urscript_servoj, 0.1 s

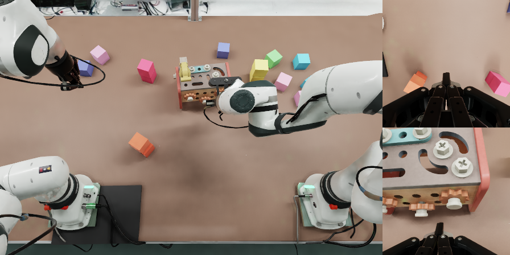R joints 59 10 -8 -137 -51 161 94, 365 -87 132, 44 10 -89, 10 -99 -6, 1. L joints 14 -44 -26 -145 -18 104 -92, 330 422 341, 0 0 -100, 100 1 0, 1. Camera -87 27 1040, 35 0 -94, 0 -100 0
servoj([1.0284, 0.1700, -0.1419, -2.3841, -0.8975, 2.8107, 1.6381]) # right
rq_move(253) # right
servoj([0.2371, -0.7670, -0.4584, -2.5350, -0.3104, 1.8185, -1.6100]) # left
rq_move(253) # left

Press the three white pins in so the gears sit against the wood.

servoj([1.0638, 0.2490, -0.1858, -2.3590, -1.0976, 2.9421, 1.9204]) # right
rq_move(255) # right
rq_move(255) # left
